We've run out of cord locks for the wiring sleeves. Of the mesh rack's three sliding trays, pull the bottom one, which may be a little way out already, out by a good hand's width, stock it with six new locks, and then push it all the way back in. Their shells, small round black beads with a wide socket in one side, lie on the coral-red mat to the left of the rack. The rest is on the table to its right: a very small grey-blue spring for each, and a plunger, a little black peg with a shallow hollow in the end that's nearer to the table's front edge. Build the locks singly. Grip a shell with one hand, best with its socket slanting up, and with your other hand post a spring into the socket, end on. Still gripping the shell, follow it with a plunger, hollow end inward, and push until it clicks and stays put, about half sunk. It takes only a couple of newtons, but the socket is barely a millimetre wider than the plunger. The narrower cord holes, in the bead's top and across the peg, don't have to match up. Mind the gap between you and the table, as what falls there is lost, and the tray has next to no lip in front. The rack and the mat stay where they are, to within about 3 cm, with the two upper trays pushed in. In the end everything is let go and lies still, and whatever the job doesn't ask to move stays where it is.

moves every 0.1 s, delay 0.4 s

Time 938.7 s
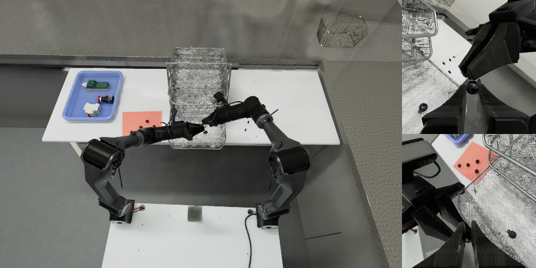C561 R499695374420559511548550572006 L501700368594520528535444425014

R500499502
hold
hold
hold
hold
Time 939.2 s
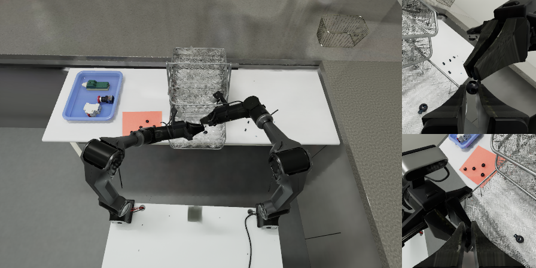C561 R498693374419557511546551573006 L501700368594520528535444425014

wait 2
R500500502
R500499505
R500501503
R500505500
R500507498
R500507499
R500507499
R501507499
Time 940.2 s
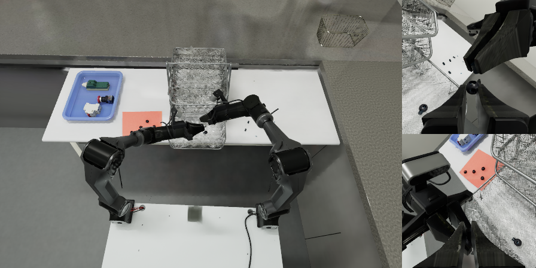C561 R498692375419557512546550574006 L501700368594520528535444425014

R501507499
R501507499
R500505500
R500504500
R500503501
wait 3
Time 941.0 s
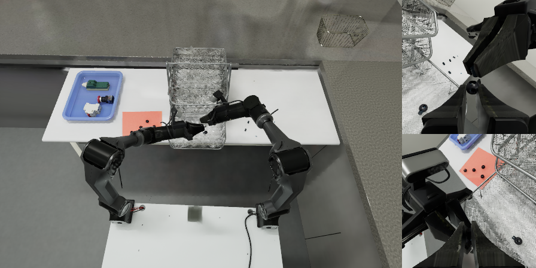C561 R498693374419557512546550573006 L501700368594520528535444425014

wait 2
R500502498
R500504497
R500505496
R500504496
R500503495
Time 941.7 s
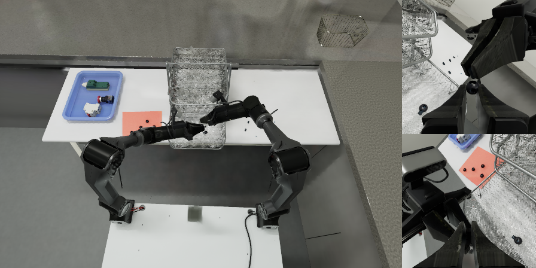C561 R498694374419557511546551573006 L501700368594520528535444425014

R500503494
R500503494
R499504494
R499504494
R498504494
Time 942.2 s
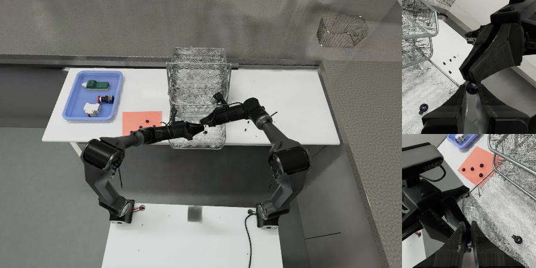C561 R498695374419557513547551572006 L501700368594521528535444425014

R497503495
R497503495
R496503495
R496503496
R496503496
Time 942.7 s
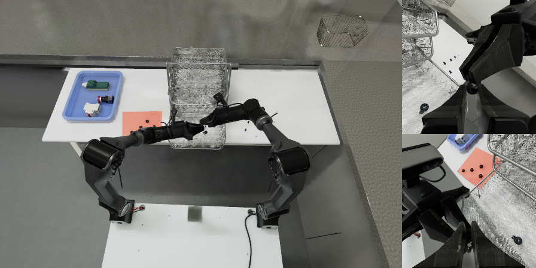C561 R498696374419556514547551572006 L501701368594521529535444425014

R497503497
R498503498
R499504498
R499504498
R499504498
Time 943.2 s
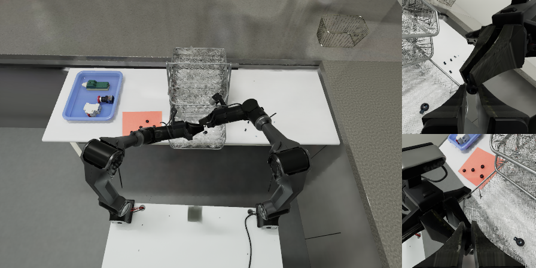C561 R497696374418556513547550573006 L501701368594521529535444425014

R499503498
R499503498
R499503498
R499503498
R499503498
R499502498
R500502498
R499502498
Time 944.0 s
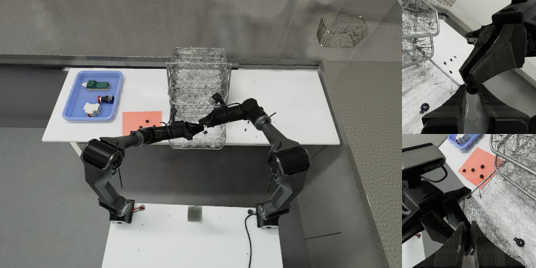C561 R497696374419557513547550573006 L501701368593521529536444425014

R501501496
R503501495500500501500
R504501495501502504500
R504501495503503506500
R504500496504505508500 L501498501
R504500497505506509500 L500498502
R504500497505506509500 L500498502
R504500496505506509500 L500498502
R504500496505506508500 L500498502
R504501496505505508500 L500498502
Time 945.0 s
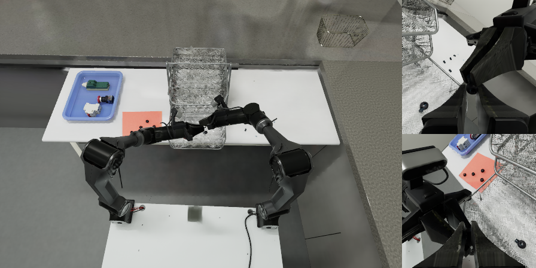C561 R497696373416551518546551572006 L501701368594521528535444425014

R503501496504504507500 L500498502
R503499497504503506500
R503499497503502504500
R502500497
R502500496
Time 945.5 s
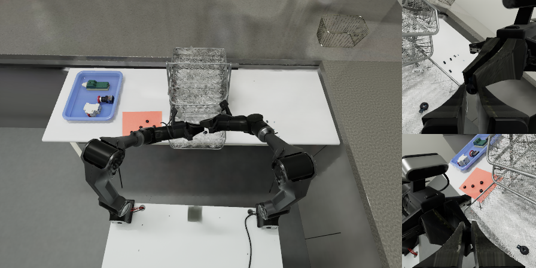C561 R498696373413539529547552572006 L501701368594521528535444425014

R502500496
R502501496
R502501496
R502501496
R502501497
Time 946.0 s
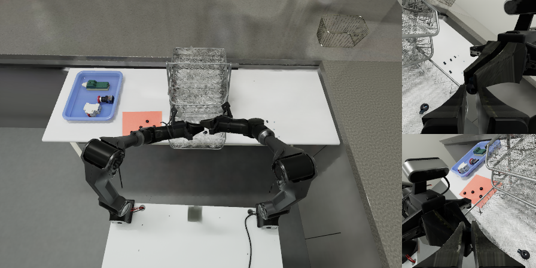C561 R498696373412535532547552572006 L501701368594521528535444425014

R501501497
R501501497
R501500498
R501499499
R500498499500499499514
R500498499500499500511
R499496500500498500505
R498493500 L499501501
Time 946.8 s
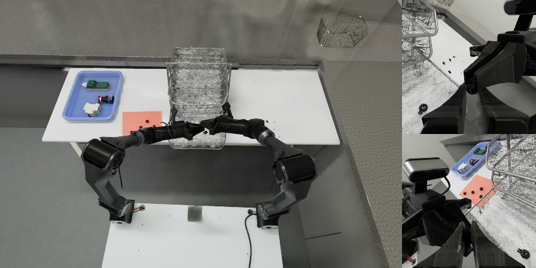C561 R498696373412535533547551572006 L501701368594521528535444425014

R498489503 L499501501
R498485507 L499501501
R497480510 L499502501
R496476513 L498504500
R520485513502505490500 L498513501505493513490
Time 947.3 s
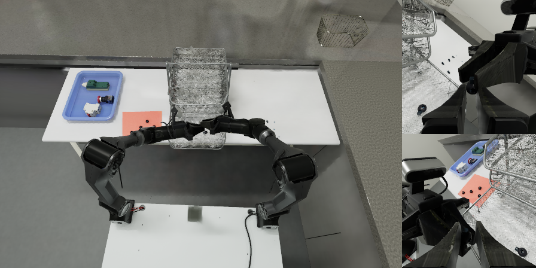C561 R499696373413536533548551571017 L501700368594520527534444424014

R545495514505511479500 L498521501512485525490
R565502516508518470500 L497529502514482536490
R576506522511522466500 L493533502513481542490
R577509522511521466500 L491536502507485545490
R577512521510519467500 L491536502502488547490
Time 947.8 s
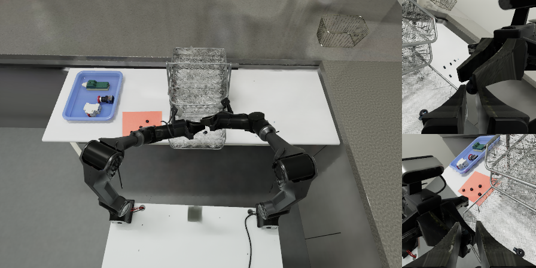C561 R501694374415543530549549572017 L502699369592522533539450423014

R578520523507510465500 L490531504497490543490
R556511522506507476500 L490527500494495534490
R556515524504501475500 L490532497488498536490
R556524525497494474500 L490536495481501538490
R563534526491487470500 L490537495476503540490
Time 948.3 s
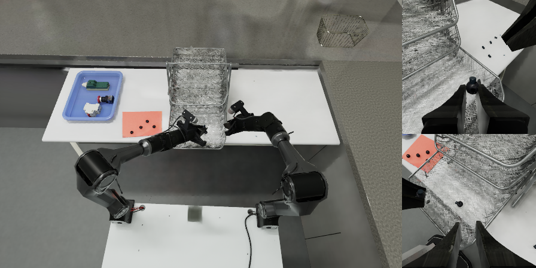C561 R528703375449574544575514564017 L502707370562556556571491430014

R563538524487482471500 L487537494472506536490
R561537523485479472500 L485536492470508531490
R552531521487481477500 L483535492472509525490
R545525520490483480500 L479533493475508521490
R533517518495488485500 L479534493481506517490
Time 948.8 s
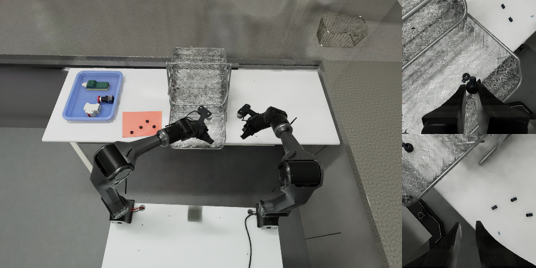C561 R549717377475593528568497573017 L503714371531585542574506433014

R525513516499491489500 L479536492487504514490
R516511515502495493500 L479530492492503512490
R510510515504497495500 L479523493494502511490
R507509516506499496500 L479516493496502510490
R506508517508499496500 L479512493496501510490
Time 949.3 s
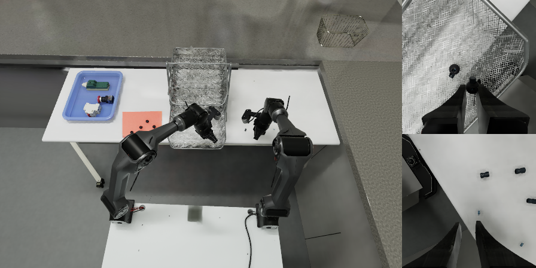C561 R565732379495600500547502588017 L504725370516598512566499425014

R505505516508499496500 L479510493496501510490
R506502515507499496500 L479509493496501510490
R506498515507500497500 L479508493497501510490
R506495514507500497500 L479508493497501510490
R506494514507500497500 L481507493497501509490
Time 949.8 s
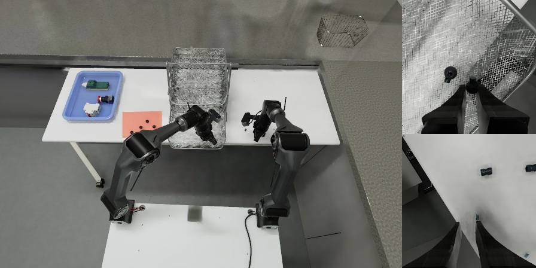C561 R566740380497600497545504589017 L504730370514599509565498424014

R507494514507500497500 L485505494497501507490
R507494514507500497500 L491502497498500504490
R506494512506500497500 L495501498
R504494509505500498500 L498500499
R502495507504500499500
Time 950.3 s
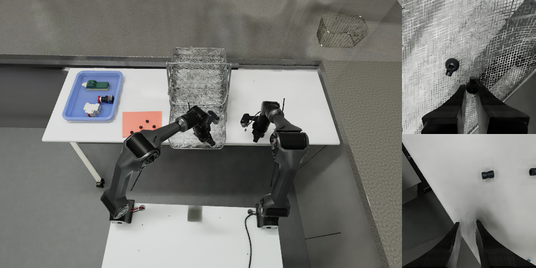C561 R565741380497600497545504589017 L501732369509599507564500423014

R501495505
R501496503
R500497502
R500498501
hold
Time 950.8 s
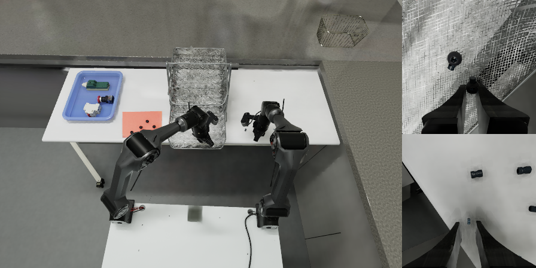C561 R567740382500600501545499590017 L499732369506600506564500423014

hold
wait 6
L500500500500500500514
L500500500500500500514
L500500500500500500510
hold
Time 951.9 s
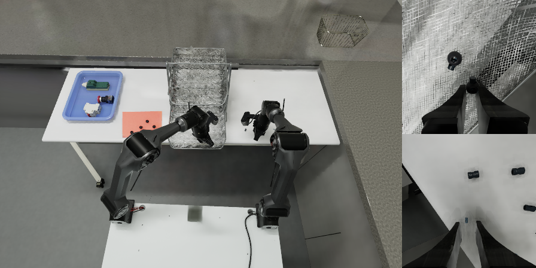C561 R567739383500600503545498590017 L499732369506600506564500423014

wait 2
L487477500501496499500
L475454501502492498500
L448457506502481499500
L427472511502472500500
L414490514501466500500
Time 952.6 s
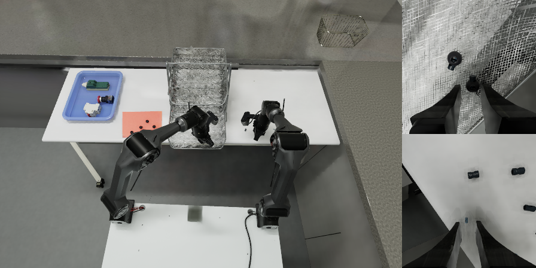C561 R567739383500600503545498590017 L498731368506600506565500424027

L411496516502463500500
L414499518503465499500
L415502520503466500500
L418514524499476501500
L420524527495484502500
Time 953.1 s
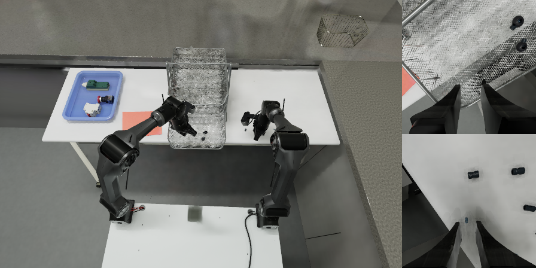C561 R567739383500600503545498590017 L474719372504600509586501449027

L425532528492493502500
L431537529490499501500
L450533523492502500500
L467528515494503499500
L486525506496503499500
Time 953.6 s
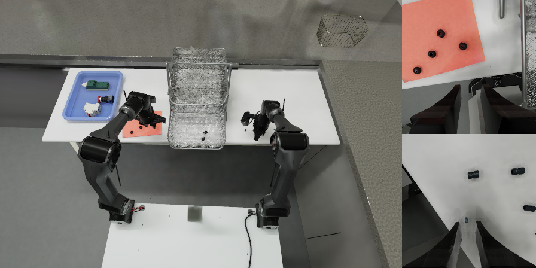C561 R567739383500600503545498590017 L439721382499600509599502487027

L498524503498502499500
L503522502
L505522501
L505519499
L505515499
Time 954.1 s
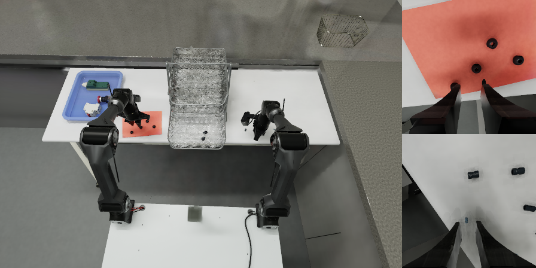C561 R567739383500600503545498590017 L421732390498600501599502487027

L505511498
L505509498
L505508498
L505507498
L505507498
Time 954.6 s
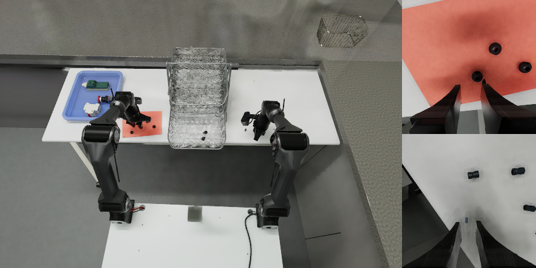C561 R567739383500600503545498590017 L421737390498600501599502487027

L504507498
L503506498
L502503498
hold
hold
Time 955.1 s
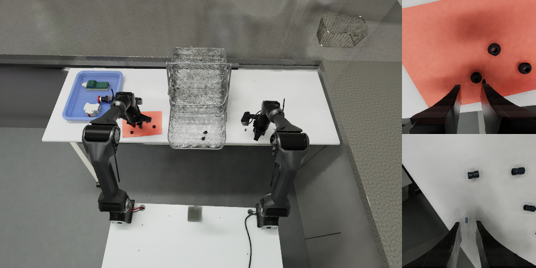C561 R567739383500600503545498590017 L422738390499600501599502487027

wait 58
R498504500 L501504501
R496508500500501500500 L502509502500502500500
R495510500 L503512502
R496513498 L503515502
R497514497 L502514500
R498515496 L501513500
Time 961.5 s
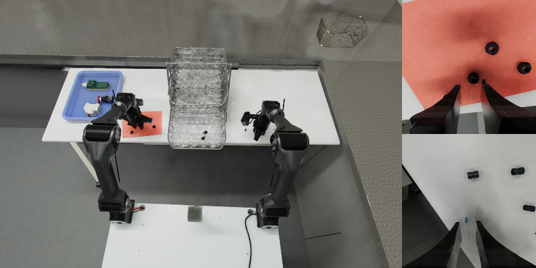C561 R567739383500600503545497589017 L423739390499600501599501486027

R499513496 L500509500
R499510496 L500507500
R499508496 L500505500
R499508495 L501505500
R499508496 L500505500
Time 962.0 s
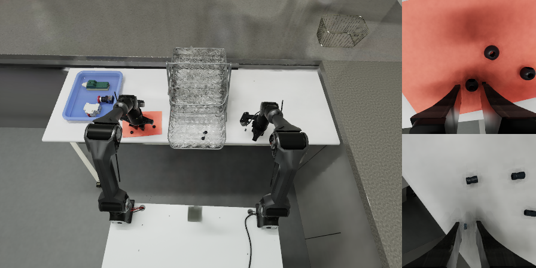C561 R566741384500600504545496589017 L423742390499600501599501485027

R499508496 L500505500
R499506497 L500503500
R499504497
R499502498
hold
hold
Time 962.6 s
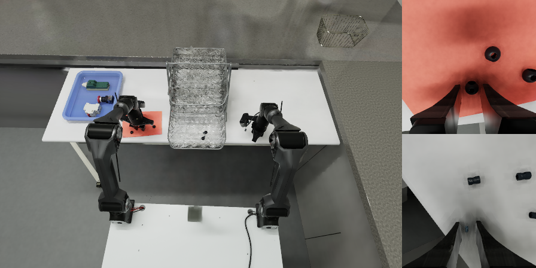C561 R566743383500600503545497589017 L423744390499600500599501485027

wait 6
R500500500500500500484 L500501500500500500481
R500500500500500500484 L500501500500500500481
L500501500499500500491
L500501499499500500495
L500501499500499500495
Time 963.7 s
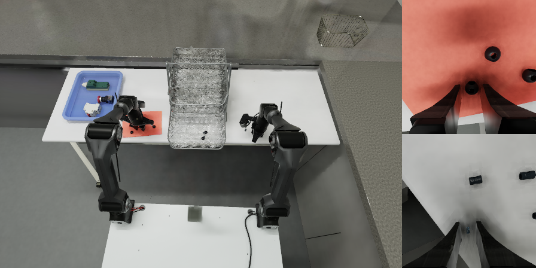C561 R566744383500600503546498589011 L423744390499600500599501485022

L500500499500499500494
R495474500502503503499 L506474499503502496490
R490449499505505505499 L511447498507504493490
R491453500505505505499 L526438496517509486490
R493468501504503503499 L537439493526513481490
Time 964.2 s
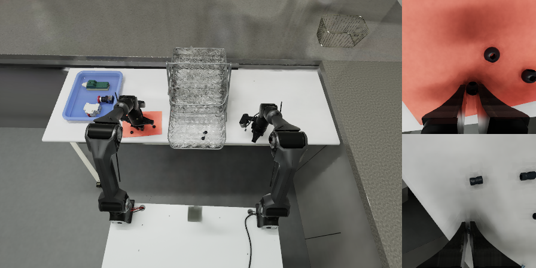C561 R566744383500600503546498589002 L423744390499600500599501485014

R496486501502502502499 L546448492534515481490
R497492501 L549450496539514482490
R482475500510508509499 L553448498543513488490
R467458498518516517499 L560445498545512494490
R457447498524521524499 L562451496543509499490
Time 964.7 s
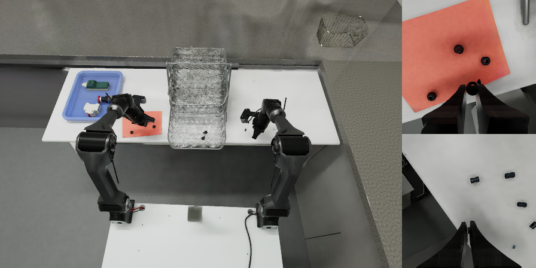C561 R564733383498600506549496587002 L433728387516597516596489473014

R453445500526523526499 L560457495540505500490
R453447501524521527499 L557466494535502494490
R454449502521520528499 L544472498529499492490
R469465505514513520499 L534475500522500488490
R464466506510510522499 L535475501518505480490
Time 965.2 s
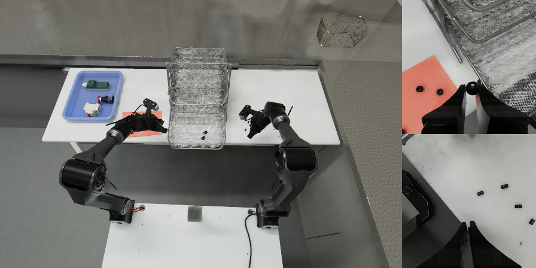C561 R553719380481594528566491575002 L459711381536572560584502446014

R475477507506506516499 L533476500514508480490
R465469506506507521499 L546475495512513472490
R449467504502501527499 L553476491505519466490
R435464503499496533499 L559474488498524460490
R429465502496490536499 L558474485490528461490
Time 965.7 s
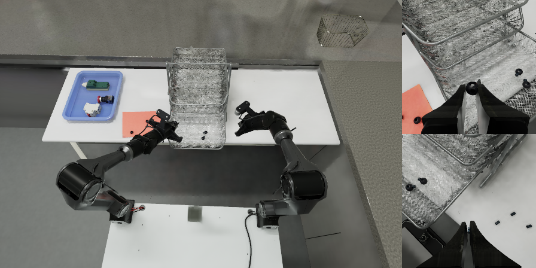C561 R539706378464581546578498563002 L472708377543554572584505446014

R428469502493486536499 L553474484484530463490
R432473502492485535499 L543472487484527470490
R436473501493485534499 L533473489486523476490
R456484497496490524499 L521476492491516483490
R476494493498495515499 L514477495495511486490
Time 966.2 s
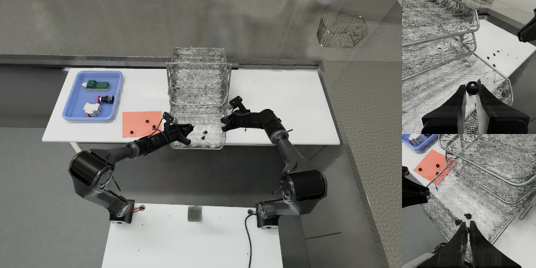C561 R515694377432561540567530568002 L492707371579534551561466428014

R489500492499498509499 L509478498499506489490
R494503492499499507499 L506478500501503490490
R495498496499500507499 L504478501502502491490
R495493499500500507499 L504478502502502491490
R495489501500500507499 L504478502502501491490
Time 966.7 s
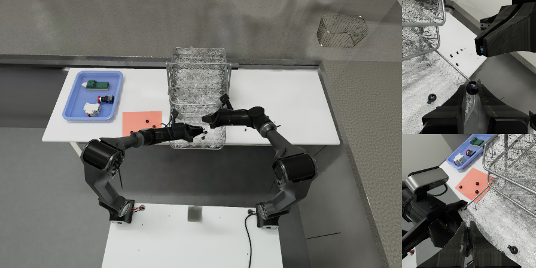C561 R500693375415545528549548573002 L500705368591528529540447426014

R494489501500500507499 L504478502502501491490
R494489501499500507499 L503481501501501492490
R494489501499500507499 L502486501501500494490
R495491500499500505499 L501491501501500497490
R496494499499499504499 L501495501
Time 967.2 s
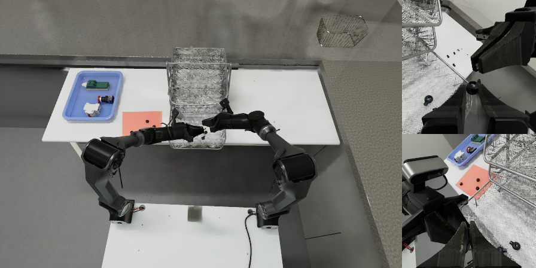C561 R500696374415545527549548573002 L501704367593526528538445425014

R498496499 L500497500
R499497500
hold
hold
hold
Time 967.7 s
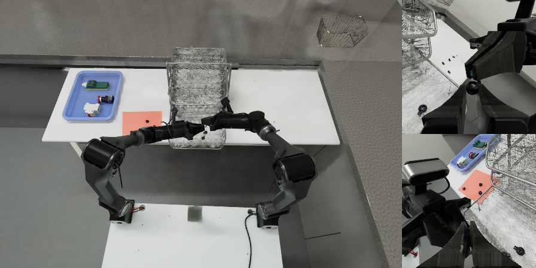C561 R499694374413541528547551572002 L501700368594521527534444425014

hold
hold
hold
hold
hold
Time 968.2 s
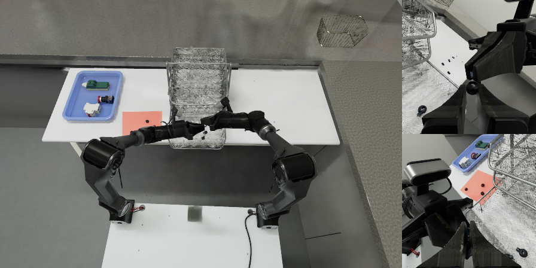C561 R499693374412540527546552572002 L501700368594520527534444424014

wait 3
R501503499
R502506498
R502508497
R502510496
R502508497
R501505498
R501503499
R501503499
R501503499
R501503499
